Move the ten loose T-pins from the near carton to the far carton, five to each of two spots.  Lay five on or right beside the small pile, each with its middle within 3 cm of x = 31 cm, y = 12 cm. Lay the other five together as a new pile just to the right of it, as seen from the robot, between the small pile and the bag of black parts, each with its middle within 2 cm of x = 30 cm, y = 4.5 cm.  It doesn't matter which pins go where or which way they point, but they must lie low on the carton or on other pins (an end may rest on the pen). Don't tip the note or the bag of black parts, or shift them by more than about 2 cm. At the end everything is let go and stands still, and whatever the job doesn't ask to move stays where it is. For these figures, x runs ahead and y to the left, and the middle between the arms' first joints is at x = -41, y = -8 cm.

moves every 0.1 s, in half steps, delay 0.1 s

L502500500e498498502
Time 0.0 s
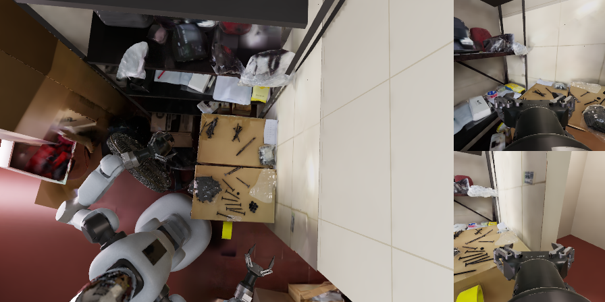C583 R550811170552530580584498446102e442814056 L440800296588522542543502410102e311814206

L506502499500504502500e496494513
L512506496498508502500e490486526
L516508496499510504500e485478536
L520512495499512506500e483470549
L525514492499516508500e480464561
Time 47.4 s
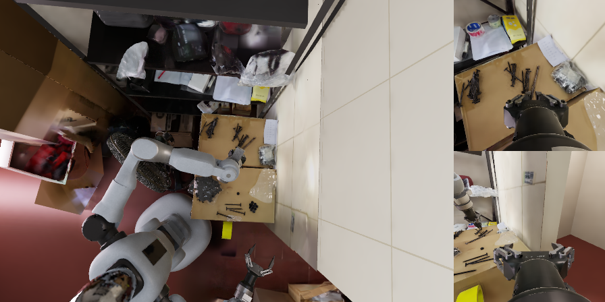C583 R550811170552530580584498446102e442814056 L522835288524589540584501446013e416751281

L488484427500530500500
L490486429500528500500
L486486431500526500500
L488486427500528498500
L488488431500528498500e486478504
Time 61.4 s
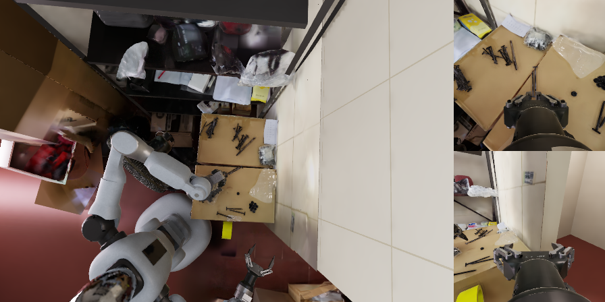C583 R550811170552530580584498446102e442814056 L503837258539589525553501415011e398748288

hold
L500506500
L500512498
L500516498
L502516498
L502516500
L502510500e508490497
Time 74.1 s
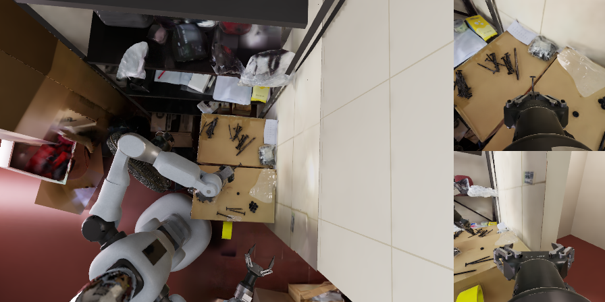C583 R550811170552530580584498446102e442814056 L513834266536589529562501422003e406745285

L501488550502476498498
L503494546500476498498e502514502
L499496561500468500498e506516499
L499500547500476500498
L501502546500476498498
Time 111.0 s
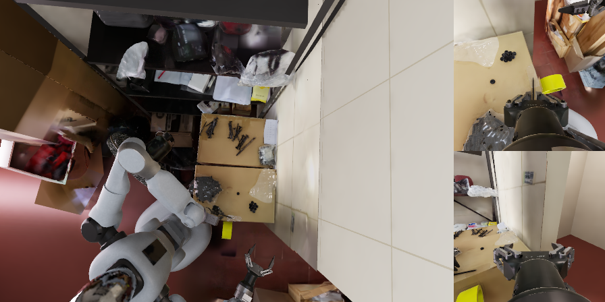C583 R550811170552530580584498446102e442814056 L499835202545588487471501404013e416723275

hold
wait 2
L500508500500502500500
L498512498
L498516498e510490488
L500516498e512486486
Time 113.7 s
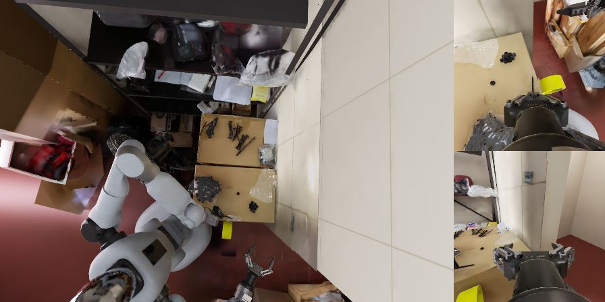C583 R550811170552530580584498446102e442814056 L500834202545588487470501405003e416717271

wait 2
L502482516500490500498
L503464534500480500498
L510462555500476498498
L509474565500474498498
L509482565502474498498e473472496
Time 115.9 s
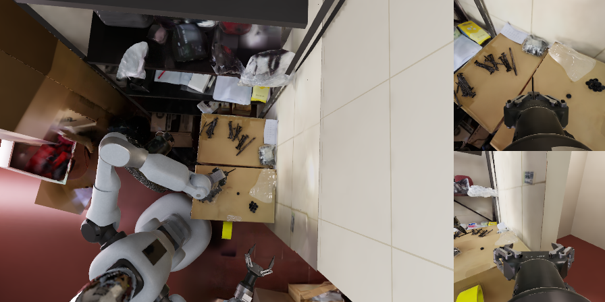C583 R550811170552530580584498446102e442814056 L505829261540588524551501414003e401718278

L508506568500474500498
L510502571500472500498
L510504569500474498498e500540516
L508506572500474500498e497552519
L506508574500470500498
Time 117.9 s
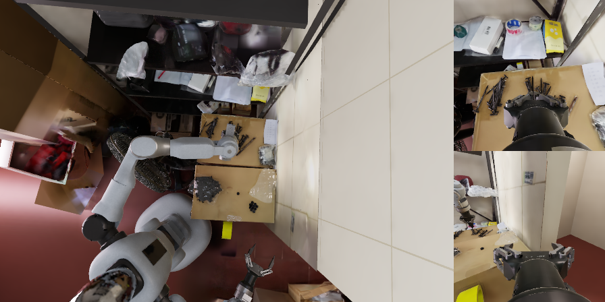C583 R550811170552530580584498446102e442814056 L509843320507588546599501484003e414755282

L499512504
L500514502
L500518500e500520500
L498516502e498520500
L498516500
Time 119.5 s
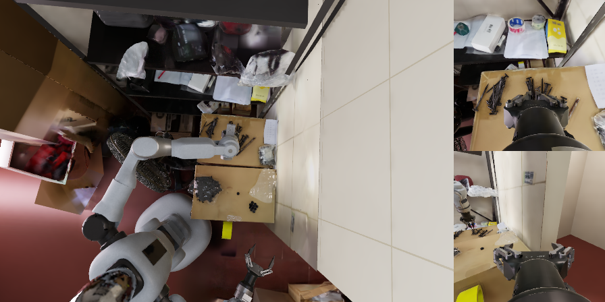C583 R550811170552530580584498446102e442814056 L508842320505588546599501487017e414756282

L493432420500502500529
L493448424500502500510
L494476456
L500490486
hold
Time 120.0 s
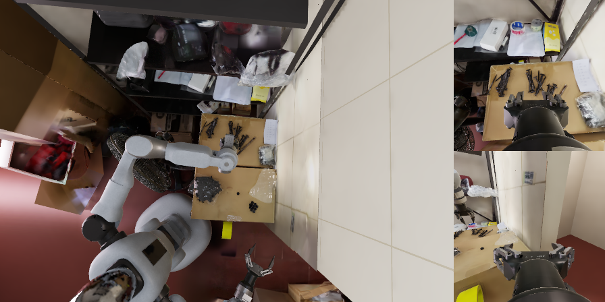C583 R550811170552530580584498446102e442814056 L507829306506588547599501486050e412749283

hold
hold
hold
hold
hold
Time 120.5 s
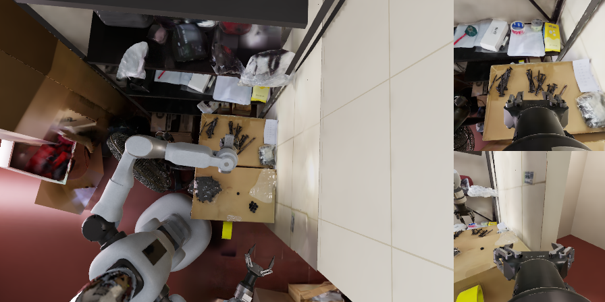C583 R550811170552530580584498446102e442814056 L507829306506588547599501486050e412749283

hold
hold
hold
hold
hold
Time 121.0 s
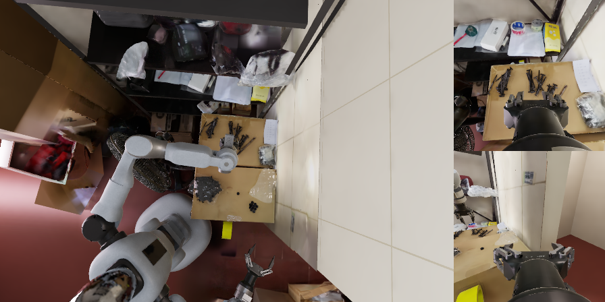C583 R550811170552530580584498446102e442814056 L507829306506588547599501487050e412749283

hold
hold
hold
hold
hold
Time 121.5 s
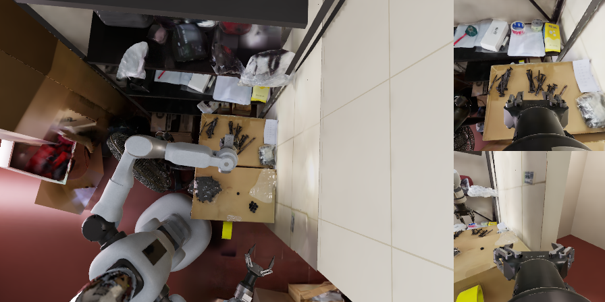C583 R550811170552530580584498446102e442814056 L507829306506588547599501487050e412749283

done
